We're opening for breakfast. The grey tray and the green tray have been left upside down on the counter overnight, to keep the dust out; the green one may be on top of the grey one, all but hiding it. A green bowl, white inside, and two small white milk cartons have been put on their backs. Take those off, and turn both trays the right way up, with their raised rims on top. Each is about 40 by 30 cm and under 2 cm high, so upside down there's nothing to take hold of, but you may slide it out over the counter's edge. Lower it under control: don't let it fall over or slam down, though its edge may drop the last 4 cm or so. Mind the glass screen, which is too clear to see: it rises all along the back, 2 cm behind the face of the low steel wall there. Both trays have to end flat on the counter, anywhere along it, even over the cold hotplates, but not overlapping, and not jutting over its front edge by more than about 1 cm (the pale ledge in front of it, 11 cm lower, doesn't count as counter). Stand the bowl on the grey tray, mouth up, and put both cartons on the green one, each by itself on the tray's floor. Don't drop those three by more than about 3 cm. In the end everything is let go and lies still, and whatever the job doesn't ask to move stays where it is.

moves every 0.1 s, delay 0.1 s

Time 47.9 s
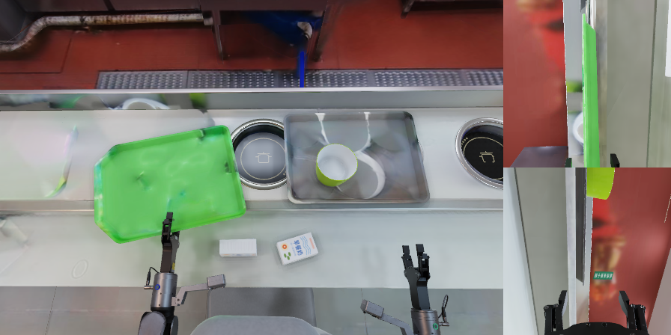C566 R598702286498489599499401489069e584663157 L440705300498501600501600499053e440680158

L468503457503500502500
L470504460502499502500
L474503465502499501500
L485487481
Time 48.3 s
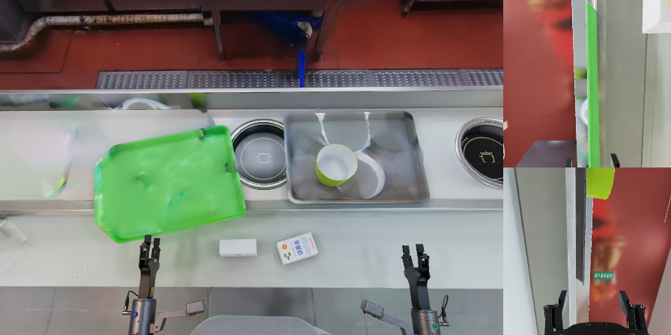C566 R598702286498489599499401489069e584663157 L429704285498494600501600506053e437669151

L494472494
L496476510e492493498
L492492520e487510508
L490498526
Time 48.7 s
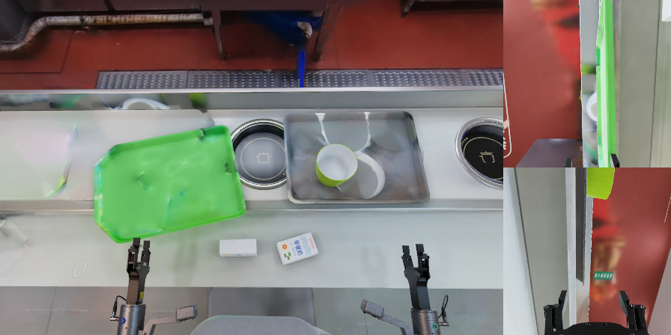C566 R598702286498489599499401489069e584663157 L426697285498495600501600505053e435664149

L489498527
L489498525
L490499524
L493499514
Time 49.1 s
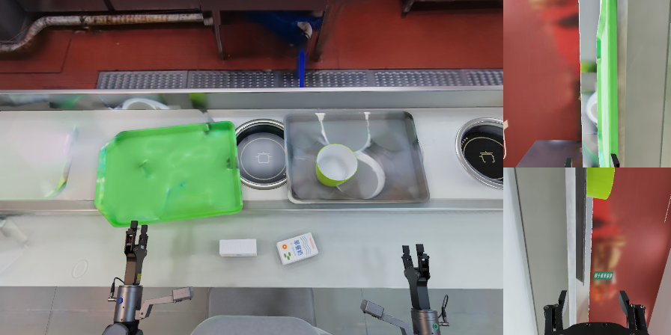C566 R598702286498489599499401489069e584663157 L422697295498495600501600505053e431672154

L497499505
hold
L498501500
L498501499
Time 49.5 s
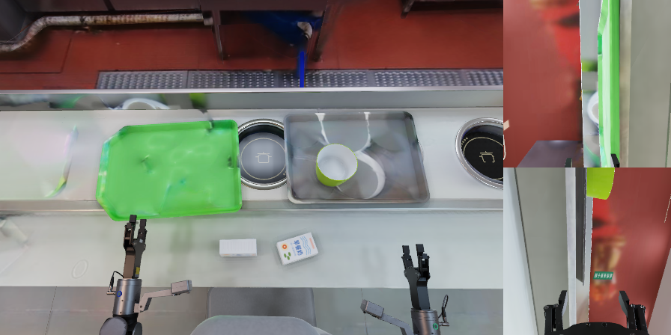C566 R598702286498489599499401489069e584663157 L421696298498494600500600506053e429675157

L499501499
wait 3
L500501511
L500501523
L503499528500500500500
L503498527
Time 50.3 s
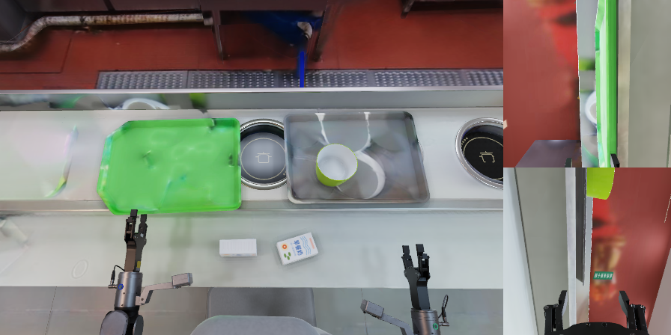C566 R598702286498489599499401489069e584663157 L421697303497495600500600505053e428678160

L503498516
L502498507
L502500502
L501500501
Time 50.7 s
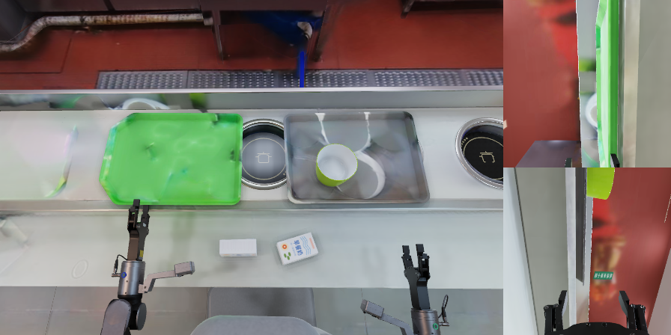C566 R598702286498489599499401489069e584663157 L421697308497495600500600505053e427683164

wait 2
R489501504498494503500 L502499487
R477502509496489505500 L502498474
R462502513493482507500 L502503470494504497500
R453503515492478509500 L504506473490507494500
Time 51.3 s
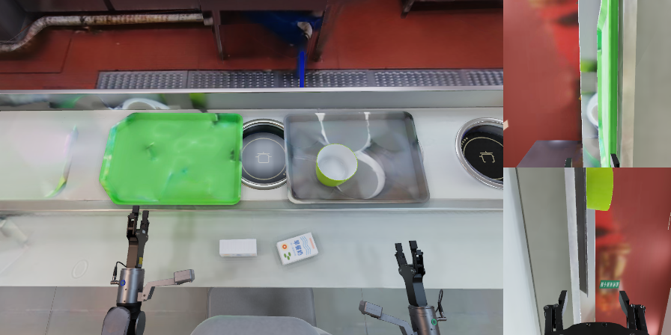C566 R592703289488493599506400493069e588662159 L422697302498496600502600504053e427678160

R449503516491475508500 L510512480486511490505
R448502516491474508500 L516519486483515487505
R448501515492473508500 L522519491482517487507
R450503513491474507500 L526519494482517487505
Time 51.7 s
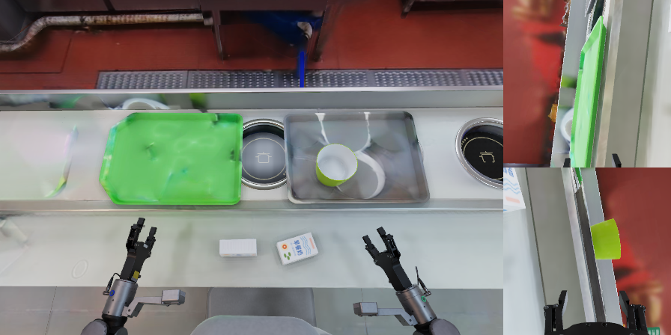C566 R572705295455501589519403511069e603662168 L427703295517517597517597481058e421667156

R454504510491474506500 L532517496482517488506
R454503508491473505500 L535516497481517488500
R458505506490473504500 L538512497481516489506
R460505503490473503500 L540509498481516490505
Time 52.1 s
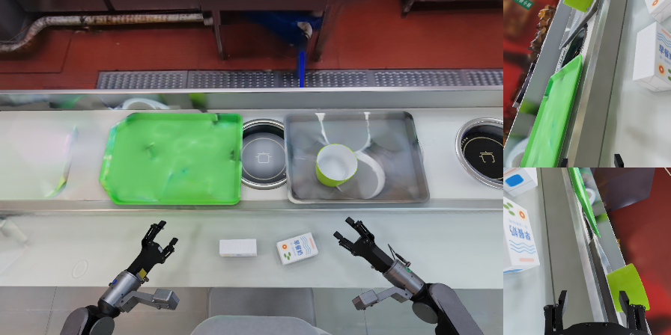C566 R553707298425506566521408533069e618663188 L441711293543537582527582449064e407662163

R464506500489474501500 L542505498479515490505
R466505498488474500500 L543503498478515490500
R471505494488475498500 L543498496478515491500
R475504493488476496500 L539497495478514493500
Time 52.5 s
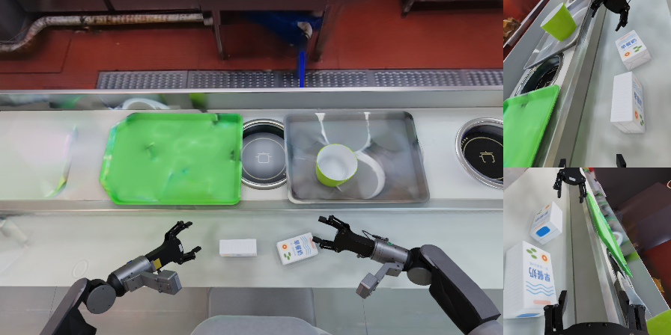C566 R537710296406513532508418557069e626662212 L458714290565551556525555420069e392659179

R481503490486479492500 L535495494477513494500
R486503490486481490500 L531494493476512494500
R493503489485486486500 L524494493478510496500
R497504489483490482500 L519494494480509496500
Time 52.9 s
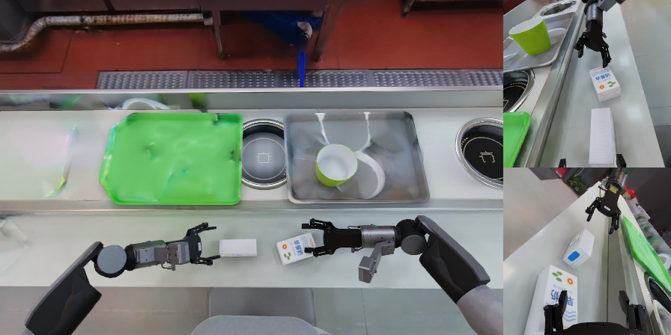C566 R530713290404527499481435573069e626662227 L472712286578558523513520403069e382656201

R502502490483495480500 L515495498486507496500
R504501494484500479500 L512497503491504496500
R506502496485503479500 L506499502496502498500
R506501499485505479500 L503499502
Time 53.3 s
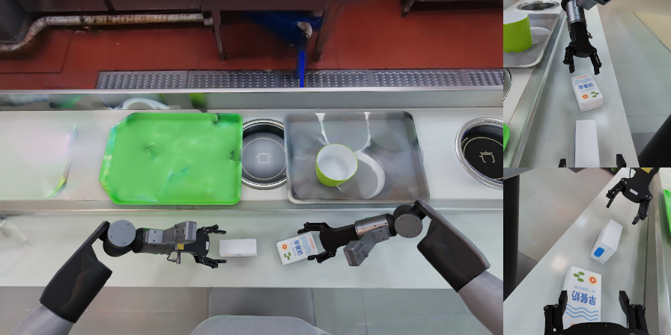C566 R531716286416551484463465586069e627659233 L477712284581558504505500400069e384663210

R505501502486507480500
R502500505488508483500
R500502504491506488500
R497503504493503493500
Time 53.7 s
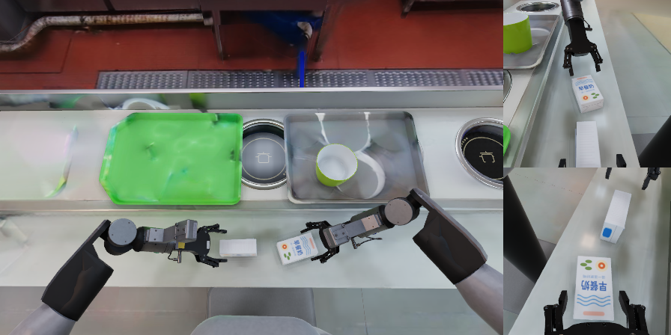C566 R533718287430569480467495594069e626659236 L478712284582558504505500400069e384664210

R498502502496501497500
R499500502e500497504 Le498496502
Re502495501 Le498496502
R502500501
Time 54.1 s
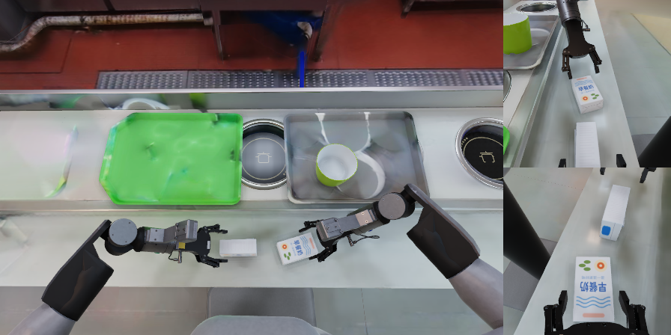C566 R532718287433570477468501595069e625661239 L478712284582557503504500400069e384664210

hold
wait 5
R497510501501500500500 L505508503500499499500
R493519501 L510516505
R489523496 L515520503499500499495
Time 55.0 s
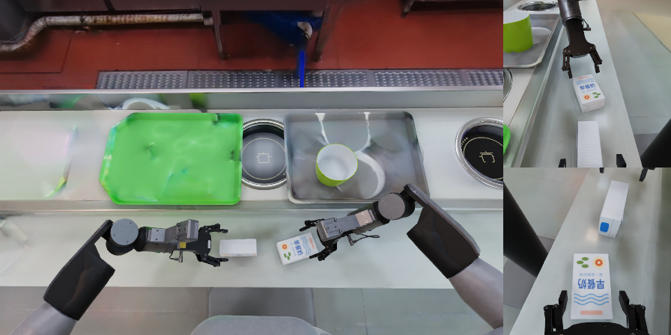C566 R533721288433571478469499595069e624661239 L479714285582557504505500400069e385666211

R487522494 L516519502499500500495
R487521493 L516518501500500500494
R487520494e495506505 L515517501
R492512496500500500460e498501505 L510510500500500499460
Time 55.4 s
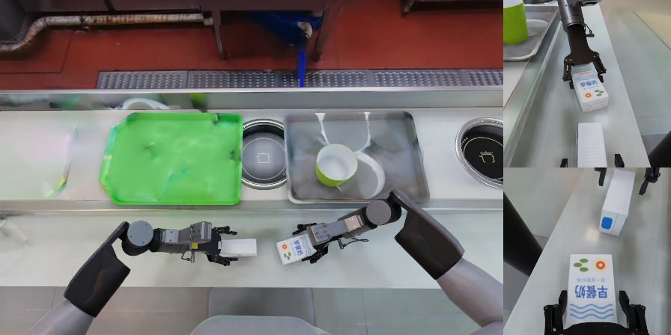C566 R528729287433571478469500595069e622665240 L485722285582558504505500400064e388673213

R496504498500500500460 L505504500499500499460
R498500500500500500460 L501501501500500500460
R499500500500500500460 L501500500500500500466
R499500500500500500460 L500500500500500500466
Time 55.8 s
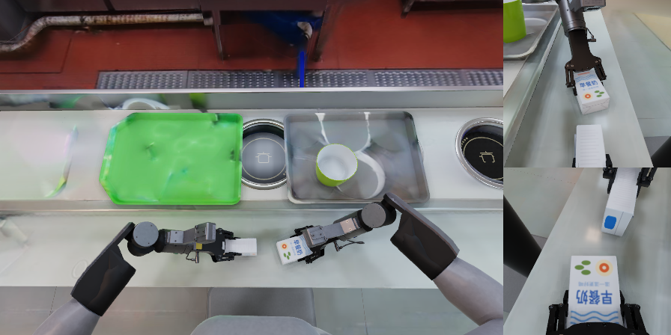C566 R527732286433571478469500595059e622666241 L486724286582557504505500400034e390675213

L500501500500500500466
R499494500
R499489500
R499482500 L500495500
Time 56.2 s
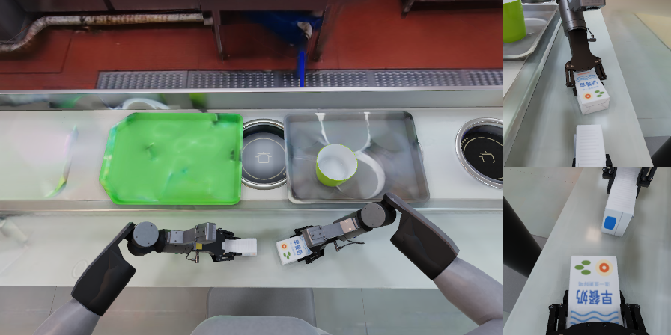C566 R527731286433571478469500595059e622665241 L486724286582557504505500400034e390675213

R500478500 L500489500
R500485500 L500481500
R500494501 L501477501
Re502494503 L501484501
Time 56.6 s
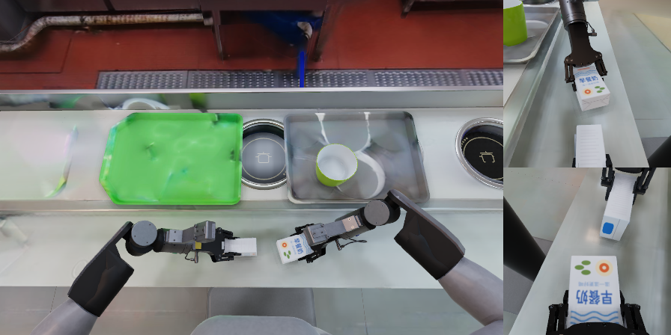C566 R527725286433571478469500595059e623663241 L486720285582557504506499400034e389674213

Re502494503 L500492501
R501498501 L500497500
R500498501 L500497500
L501497500
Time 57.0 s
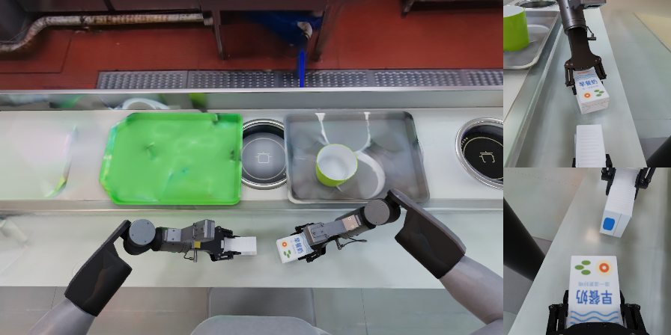C566 R527725286433571479469500595059e623662242 L486718285582557504505499400034e389673214

L501497500
L501498500
hold
hold
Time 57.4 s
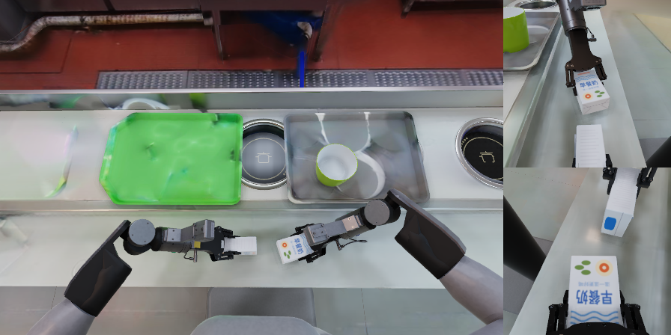C566 R527725286433571478469500595059e623662242 L486717285582557504505499400034e388672214

hold
R492487501501501500490 L490490504497496504490
R485475502501503500490 L479482508495491508490
R473460508501505501490 L465469514494487512490
R466452513500507500490 L456462516492485513490
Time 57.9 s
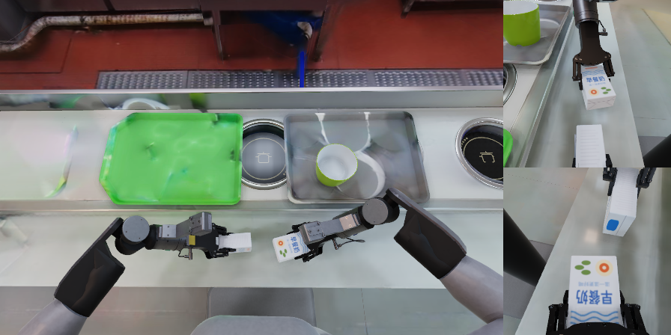C566 R523718287433571481473500596059e622662244 L481712287577563507514493401034e386668214

R456450522500506501490 L451456521494484512490
R451453528500505502490 L449455523496485510490
R447461535499504502490 L448459527499486508490
R446467539498503502490 L447462531501486505490
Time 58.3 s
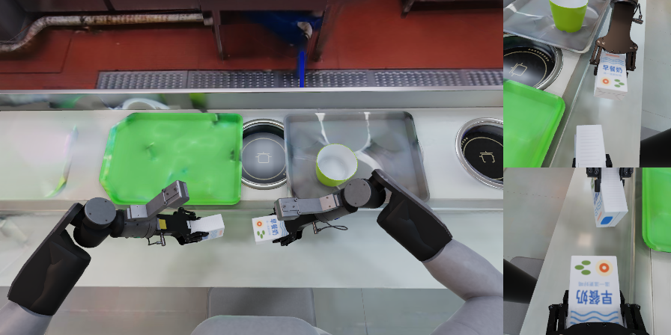C566 R506701296431571486482503598059e614666256 L462695295565575516536488408034e380654213

R445476543499503501490 L446469537504486502490
R445482544500503501490 L446477542506487499490
R444489544500503500490 L448488546508486496490
R443493545500503500490e444485535 L448495551510485495490
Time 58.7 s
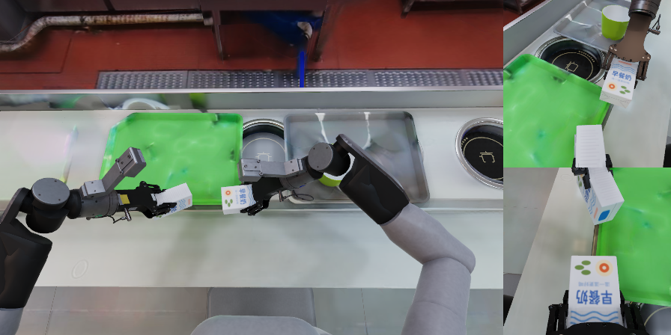C566 R485693314430570488487504599059e594667275 L442683311560573532552494415034e379648213

R443499543502503500490e445485528 L452506551510484493490
R445504542504504499490 L456513551511484492490
R457512530503503499490 L468520538508486493490
R469517520502502500490 L478524526505489494490
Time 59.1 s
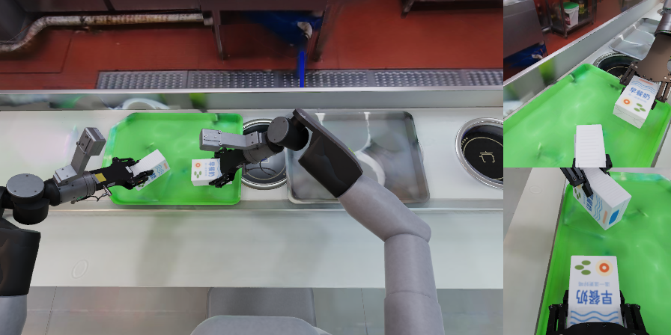C566 R465694331429571494492501600059e574663285 L424685331557561555569500428034e381657214

R485522510 L490525512502495497490
R495523502 L497526503
R499516499499500500514 L500515500499499500522
R499507499500500500512 L499508500499499500522
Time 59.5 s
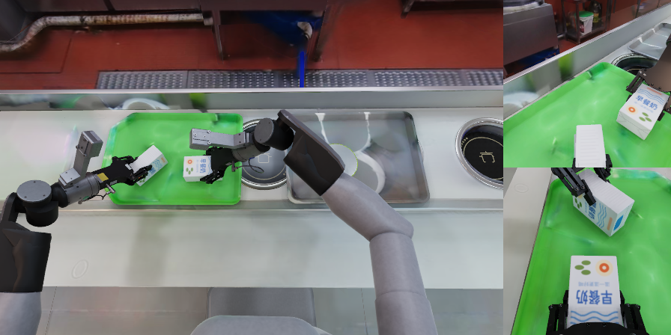C566 R459701335429570496493499600059e566664286 L421693336555557561574500433035e384664215

R499501499500500500510 L499503500500500500519
R500502499 L499503500500500500505
R500503499 L498503500
R500503499 L498504499
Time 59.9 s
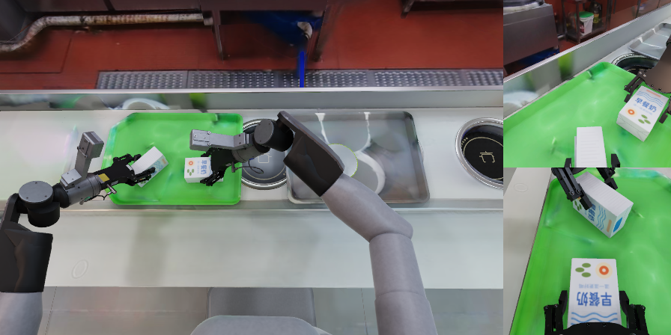C566 R459701335429570496493499600069e566664286 L421694336556557561574500433055e384664214

R500502499 L499503499
L499502499
hold
hold
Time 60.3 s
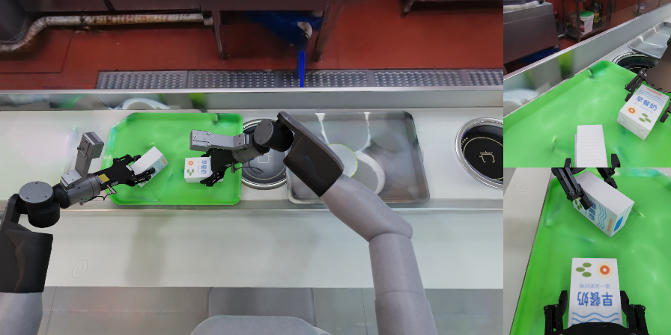C566 R459702335429570496494499600069e567664286 L421694336555557561574500433055e384663214

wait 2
R506491501 L495490494
R513482502 L489480488
R519472504501501500500 L485472484
R521469505 L483470481
R528464502 L481463478499500501511
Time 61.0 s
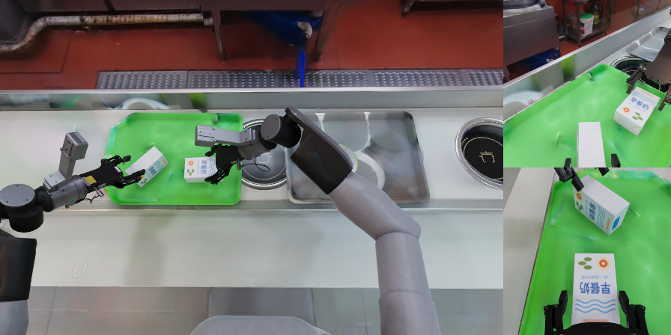C566 R464695335430571495494500600069e571662286 L416686331556557561574500433055e382659210

R536462499 L480458476499500501511
R539463498 L483464481500499501511
R539465497 L488473486501499500506
R532472497e529479496 L495487493
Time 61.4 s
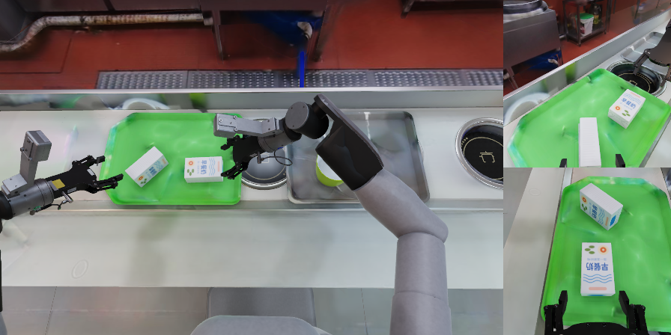C566 R477681333429571495494501600069e581657285 L409671323555558560574500433068e382656205

R525478498e524479496 L498496498e498493497
R515489501 Le498493498
R506495501
hold
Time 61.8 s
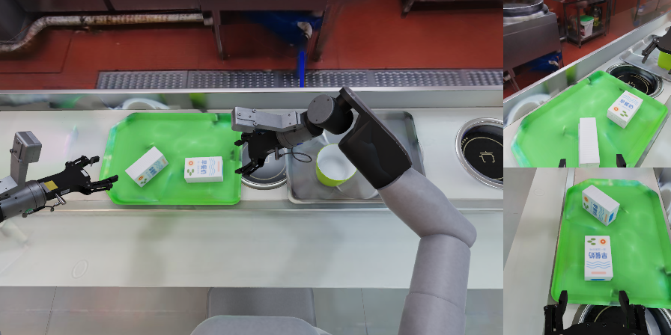C566 R485674332429571496495500600069e589651284 L408669322555557561574500433069e381655204

hold
hold
hold
hold
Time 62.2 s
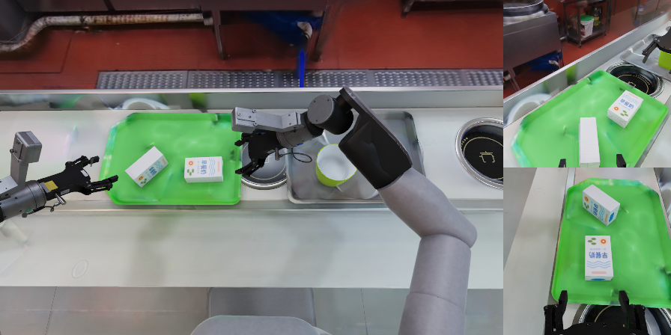C566 R486674332429571496494500600069e589651284 L408669322555557561574500433069e381655204

hold
hold
hold
hold
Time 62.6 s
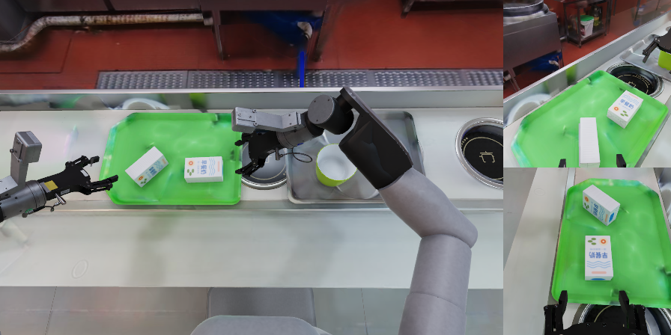C566 R486674332429571496494499600069e589651284 L408669322555557561574500433069e381655204

hold
hold
hold
hold
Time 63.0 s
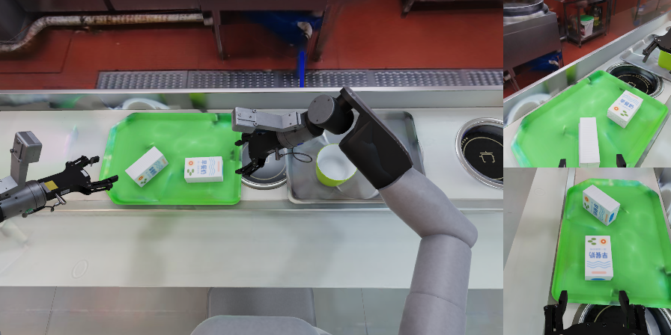C566 R486674332429571496494499600069e589651284 L408669322555557561574500433069e381655204

hold
hold
hold
hold
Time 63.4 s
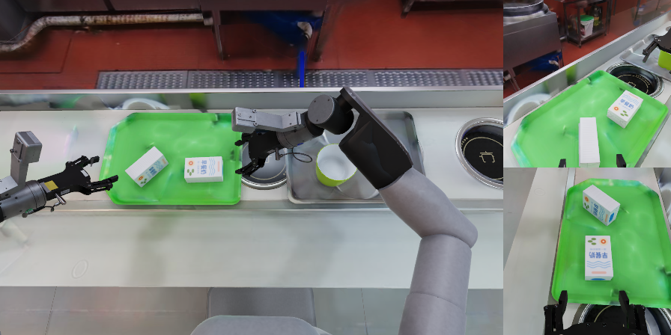C566 R486674332429571496494499600069e589651284 L408669322555557561574500433069e381655204

done
